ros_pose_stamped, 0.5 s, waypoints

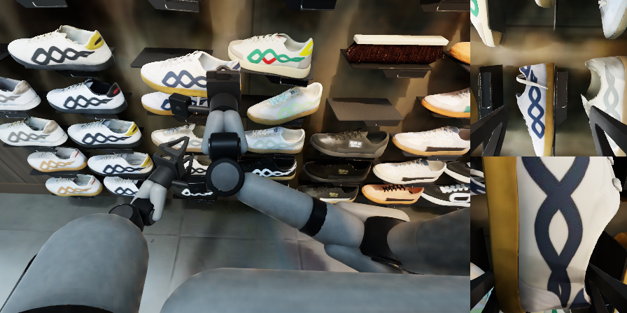R 557 106 344, 100 7 -2, 2 -1 100, 68. L 507 207 170, 92 -39 1, 1 -1 -100, 73. Base. Camera 65 63 622, 68 2 -73, 3 -100 0
right_pose: {position: {x: 0.5568, y: 0.1056, z: 0.3442}, orientation: {x: 0.487, y: 0.521, z: 0.516, w: 0.475}}
right_gripper: {position: 0.0683}
left_pose: {position: {x: 0.5070, y: 0.2073, z: 0.1703}, orientation: {x: -0.390, y: 0.584, z: -0.595, w: 0.391}}
left_gripper: {position: 0.0730}
base: {forward: 0.0000, left: 0.0000, turn_left: 0.000}

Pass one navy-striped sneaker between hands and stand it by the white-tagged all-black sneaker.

right_pose: {position: {x: 0.5507, y: 0.0127, z: 0.2651}, orientation: {x: 0.453, y: 0.553, z: 0.545, w: 0.438}}
right_gripper: {position: 0.0506}
left_pose: {position: {x: 0.4898, y: 0.1316, z: 0.1685}, orientation: {x: -0.364, y: 0.597, z: -0.616, w: 0.363}}
left_gripper: {position: 0.0742}
base: {forward: 0.0000, left: 0.0000, turn_left: -0.001}
